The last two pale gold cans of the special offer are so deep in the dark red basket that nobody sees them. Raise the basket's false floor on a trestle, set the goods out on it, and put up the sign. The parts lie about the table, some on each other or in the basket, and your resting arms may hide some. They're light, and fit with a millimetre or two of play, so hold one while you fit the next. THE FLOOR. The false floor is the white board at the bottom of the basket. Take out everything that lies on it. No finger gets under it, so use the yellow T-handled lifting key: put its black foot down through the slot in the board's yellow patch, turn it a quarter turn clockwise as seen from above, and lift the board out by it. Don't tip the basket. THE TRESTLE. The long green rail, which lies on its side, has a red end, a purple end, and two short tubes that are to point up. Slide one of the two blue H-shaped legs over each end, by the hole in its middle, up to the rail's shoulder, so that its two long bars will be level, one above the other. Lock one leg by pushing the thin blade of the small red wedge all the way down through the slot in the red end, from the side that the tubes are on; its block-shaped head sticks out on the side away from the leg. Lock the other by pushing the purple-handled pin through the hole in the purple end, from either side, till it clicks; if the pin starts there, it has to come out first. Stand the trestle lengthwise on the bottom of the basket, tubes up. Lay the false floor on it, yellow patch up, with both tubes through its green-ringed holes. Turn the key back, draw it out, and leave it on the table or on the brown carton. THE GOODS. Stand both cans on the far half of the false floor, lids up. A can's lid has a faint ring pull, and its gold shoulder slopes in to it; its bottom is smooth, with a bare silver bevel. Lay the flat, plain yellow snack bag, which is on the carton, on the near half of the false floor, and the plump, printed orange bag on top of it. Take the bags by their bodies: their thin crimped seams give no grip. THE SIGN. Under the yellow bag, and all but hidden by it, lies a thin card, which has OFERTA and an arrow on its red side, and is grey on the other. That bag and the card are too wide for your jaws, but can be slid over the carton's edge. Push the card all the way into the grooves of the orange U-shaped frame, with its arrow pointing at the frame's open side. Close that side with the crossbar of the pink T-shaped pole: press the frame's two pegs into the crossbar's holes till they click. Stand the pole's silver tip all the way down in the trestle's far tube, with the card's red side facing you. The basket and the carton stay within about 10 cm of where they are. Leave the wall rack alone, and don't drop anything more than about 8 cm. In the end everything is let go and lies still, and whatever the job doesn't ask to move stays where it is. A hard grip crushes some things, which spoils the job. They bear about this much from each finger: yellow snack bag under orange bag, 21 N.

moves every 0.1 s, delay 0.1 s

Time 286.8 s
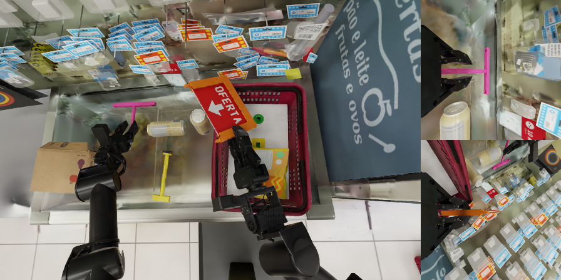C574 R499650295472507596554419522016e576651172 L382718326500559581600500500037e413641203

L503503506
L502500502
L502500500
L502501499
L501502498
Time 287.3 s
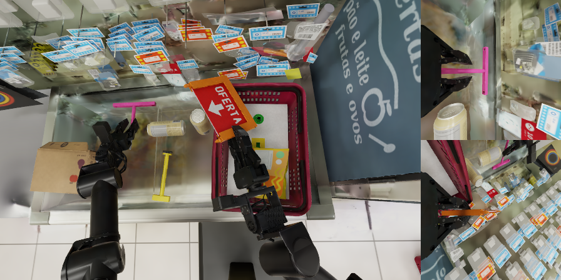C574 R499650295472507596554419522016e576651172 L382718328500558581600500500037e414640206

L501503498
L501502499
hold
hold
hold
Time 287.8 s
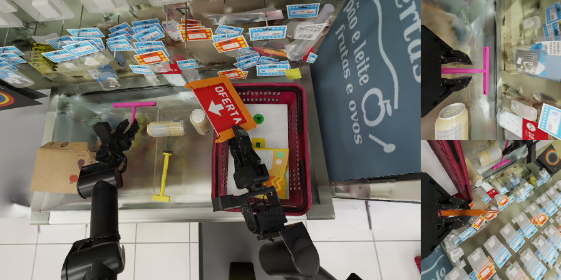C574 R499650295472507596554419522016e576651172 L382719328500559581600500500037e414640206

L501500500500500500463
L500500500500500500463
L500501500500500500473
L499501500500500500486
L499501499500500500486
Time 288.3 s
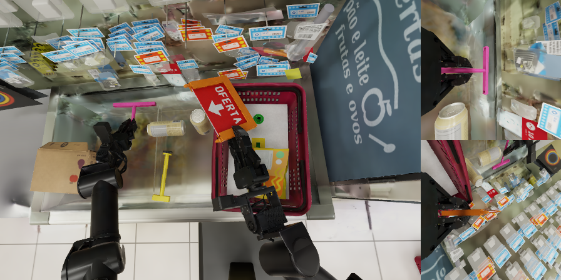C574 R499650295472507596554419522016e576651172 L383719328501558581600500499015e414640206

L500501499500500500486
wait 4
R498496496498493504490 L500492499
R496492491496487508490 L500484498
R498485485495480511490 L497469492502500502490
R494482479494474514490 L495457486504500504490
